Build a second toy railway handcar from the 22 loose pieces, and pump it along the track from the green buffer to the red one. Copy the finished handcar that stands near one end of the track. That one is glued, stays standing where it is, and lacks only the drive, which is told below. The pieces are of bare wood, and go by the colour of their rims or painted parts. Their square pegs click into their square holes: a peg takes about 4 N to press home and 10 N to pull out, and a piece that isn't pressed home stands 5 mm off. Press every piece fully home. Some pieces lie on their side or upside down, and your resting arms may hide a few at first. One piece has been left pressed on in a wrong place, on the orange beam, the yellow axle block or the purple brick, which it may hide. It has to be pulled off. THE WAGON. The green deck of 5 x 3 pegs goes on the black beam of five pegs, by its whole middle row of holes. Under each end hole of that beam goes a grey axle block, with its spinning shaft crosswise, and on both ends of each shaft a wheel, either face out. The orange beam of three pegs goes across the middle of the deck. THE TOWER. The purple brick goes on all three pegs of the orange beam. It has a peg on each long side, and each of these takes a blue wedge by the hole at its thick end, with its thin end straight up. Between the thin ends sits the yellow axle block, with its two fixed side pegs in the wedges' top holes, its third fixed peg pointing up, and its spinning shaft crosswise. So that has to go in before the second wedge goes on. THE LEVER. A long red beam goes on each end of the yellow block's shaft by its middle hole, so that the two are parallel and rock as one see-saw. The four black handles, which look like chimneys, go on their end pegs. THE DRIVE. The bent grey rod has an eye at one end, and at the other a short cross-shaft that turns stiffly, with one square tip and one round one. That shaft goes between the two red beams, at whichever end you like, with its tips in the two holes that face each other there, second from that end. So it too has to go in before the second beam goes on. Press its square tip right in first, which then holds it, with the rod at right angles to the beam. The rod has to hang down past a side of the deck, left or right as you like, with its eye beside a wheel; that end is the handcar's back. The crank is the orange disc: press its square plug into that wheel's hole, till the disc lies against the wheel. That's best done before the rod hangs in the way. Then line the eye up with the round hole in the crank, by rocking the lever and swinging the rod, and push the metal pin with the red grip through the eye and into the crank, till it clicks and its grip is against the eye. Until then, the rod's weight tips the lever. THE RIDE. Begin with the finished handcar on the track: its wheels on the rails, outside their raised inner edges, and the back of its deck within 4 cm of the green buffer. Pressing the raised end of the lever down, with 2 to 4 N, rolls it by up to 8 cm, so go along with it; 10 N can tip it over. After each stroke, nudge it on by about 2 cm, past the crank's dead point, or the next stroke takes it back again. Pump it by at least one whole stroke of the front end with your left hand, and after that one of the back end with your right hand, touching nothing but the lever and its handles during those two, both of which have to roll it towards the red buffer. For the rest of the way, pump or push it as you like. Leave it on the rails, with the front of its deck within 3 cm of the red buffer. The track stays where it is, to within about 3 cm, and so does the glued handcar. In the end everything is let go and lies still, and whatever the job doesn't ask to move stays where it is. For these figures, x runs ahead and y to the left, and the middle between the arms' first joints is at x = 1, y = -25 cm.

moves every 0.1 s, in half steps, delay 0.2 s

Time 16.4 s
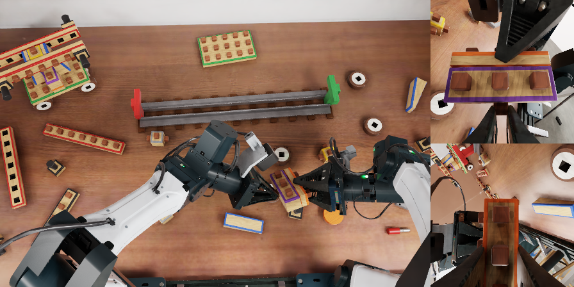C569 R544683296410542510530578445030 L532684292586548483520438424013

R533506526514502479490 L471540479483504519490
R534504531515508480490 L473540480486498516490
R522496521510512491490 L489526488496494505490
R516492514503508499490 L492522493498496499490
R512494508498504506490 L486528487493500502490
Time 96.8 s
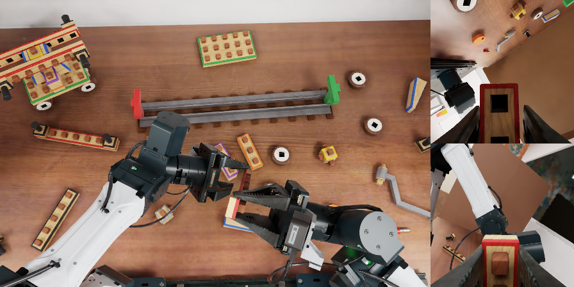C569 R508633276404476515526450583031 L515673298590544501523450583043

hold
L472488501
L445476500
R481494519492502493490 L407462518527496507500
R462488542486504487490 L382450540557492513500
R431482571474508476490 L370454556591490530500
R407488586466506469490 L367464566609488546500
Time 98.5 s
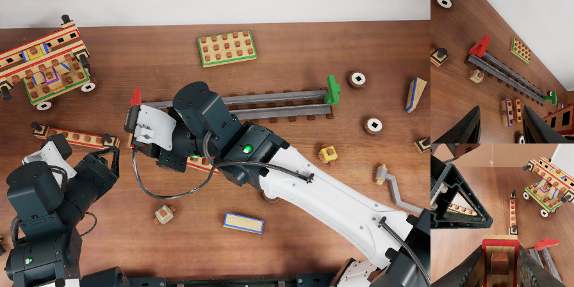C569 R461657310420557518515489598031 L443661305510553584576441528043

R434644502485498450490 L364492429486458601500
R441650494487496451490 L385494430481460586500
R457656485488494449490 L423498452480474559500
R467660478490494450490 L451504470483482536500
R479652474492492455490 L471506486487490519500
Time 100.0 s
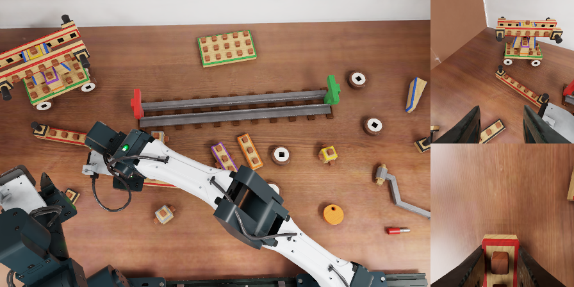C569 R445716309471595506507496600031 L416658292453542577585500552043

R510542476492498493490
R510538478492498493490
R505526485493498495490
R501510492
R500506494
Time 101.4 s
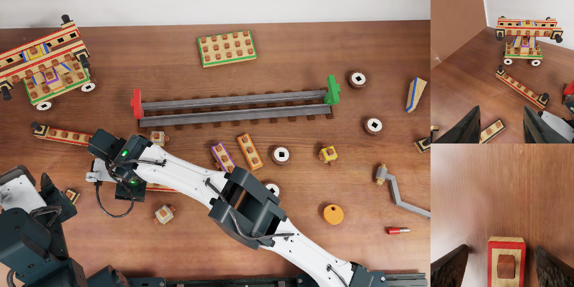C569 R446721305474597501504500600067 L416659292453543577585500552043

R502498507
R502498507
R511470506
R517444506
R542412532504506499500
R562380560506512502500
R584370599511518506500
R598364633517522512500
R615378639518524510500
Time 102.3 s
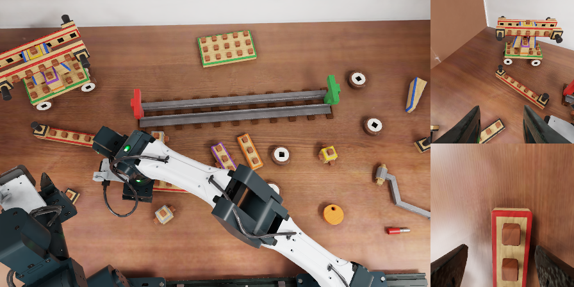C569 R456717308482598497509505599067 L416659292453543577585499552043

R624398630516522503500
R632414614515522501500
R635420606515520499500
R644418599515520499500
R648416598515520499500
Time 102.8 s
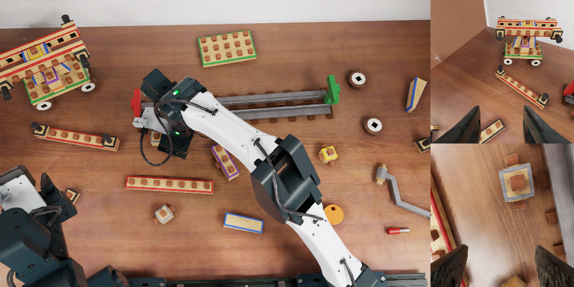C569 R481708333484599502529503596067 L416659292453543577585499552043

R654420587515522499500
R658424581516522497500
R663428567514522496500
R666428560515520495500
R669432550515520495500
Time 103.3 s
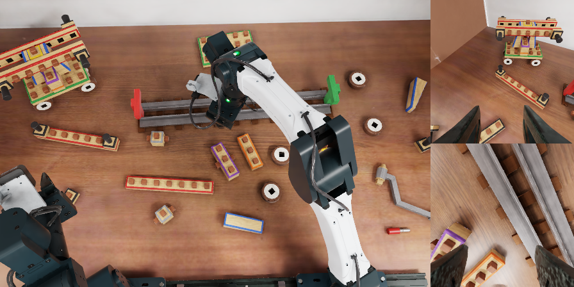C569 R511703350488599504546502589067 L416659292453543577585499552043

R671434543513520494500
R675436531513522494500
R676438525513522492500
R677440515512522491500
R676442506510520491500
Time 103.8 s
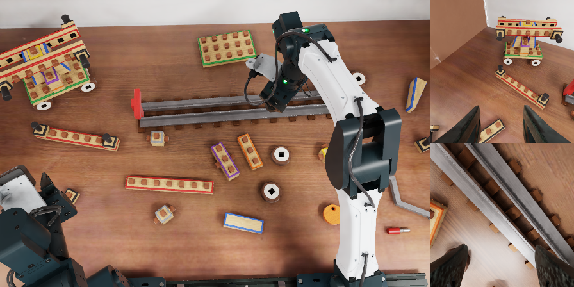C569 R546701358492600504563502578067 L416659292453543577585499552043

R675446495510520491500
R675448489510520491500
R677452477508522488500
R717462466505530479500
R749472449500536470500
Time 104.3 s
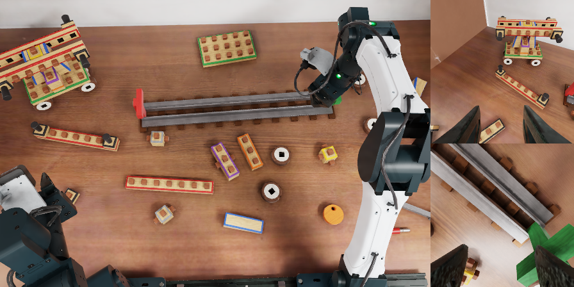C569 R570699359486599505571507570067 L416659292453543577585499552043

R759484431495540466500
R706486426495528477500
R658490428496520486500
R638496425497516490500
R636506420496516492500
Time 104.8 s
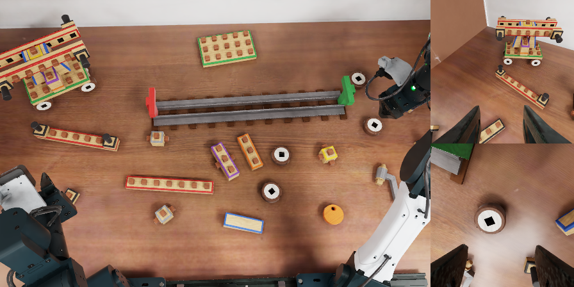C569 R615700348498600503588500547067 L416659292453543577585499552043

R615524426494514494500
R591540440496510494500
R549550464496502494500
R520550479
R508526490498496495500
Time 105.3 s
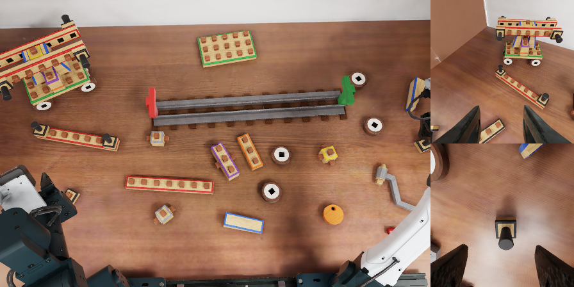C569 R637707335500600501594500535067 L416659292453543577585499552043

R507506492
R509494493
R508492494502498494500
R508490494502498494500
R508488494500496494500
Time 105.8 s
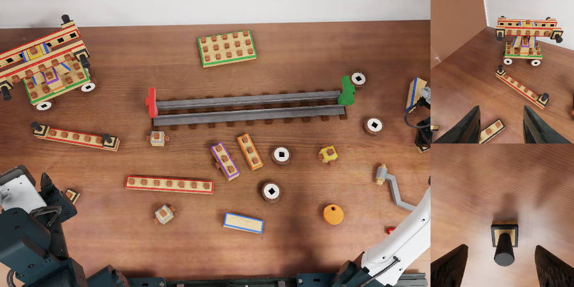C569 R636712334499600500593501536067 L416659292453543577585499552043

R508484496502498494500
R507484498
R506484500
R505480504
R505480504
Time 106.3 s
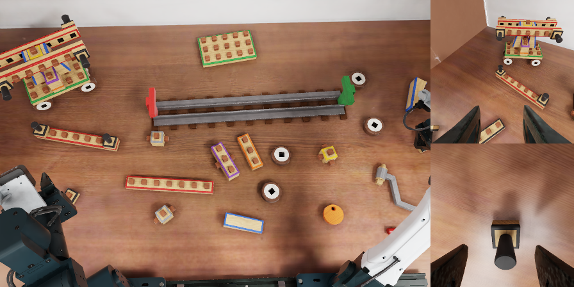C569 R636713333500600498593501537067 L416659292453543577585499552043

R504480506
R503484503
R501492503
hold
hold
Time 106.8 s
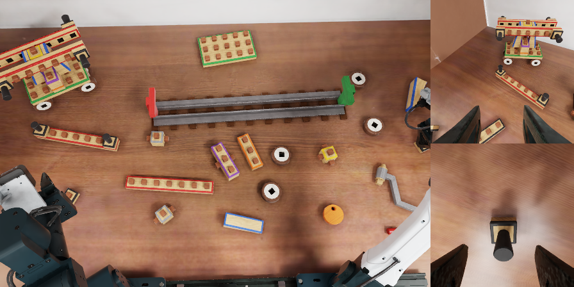C569 R637710334502600500593498537067 L416659292453543577585499552043

hold
R501514503500496500500
R501526504501492498500
R497536501500492500500
R494542494497494503500
R494538494495496502500
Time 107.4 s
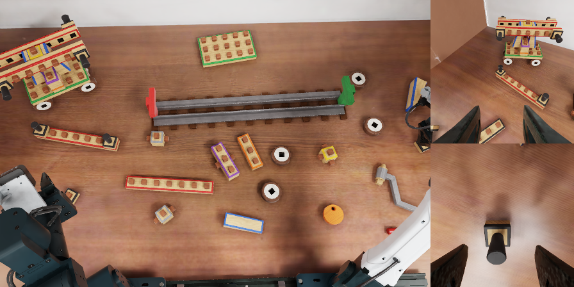C569 R638712335504600503592495539067 L416659292453543577585499552043

R492534493494496504500
R492536493494498504500
R493540491494498504500
R491542490494498506500
R491544490492498506500
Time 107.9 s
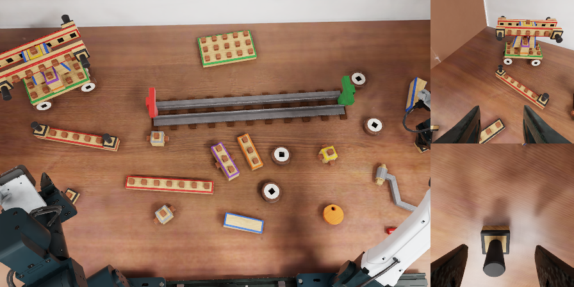C569 R638714336505600504591494540067 L416659292453543577585499552043

R491544490492498506500
R491544490492498506500
R489544488491498507500
R489542488491500507500
R488542487491500507500
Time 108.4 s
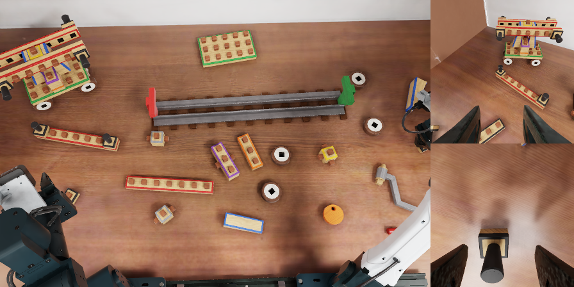C569 R638715336505600505591493541067 L416659292453543577585499552043

R489542488491500507500
R489542488491500507500
R491538490492500506500
R492528493494500504500
R495514496
hold
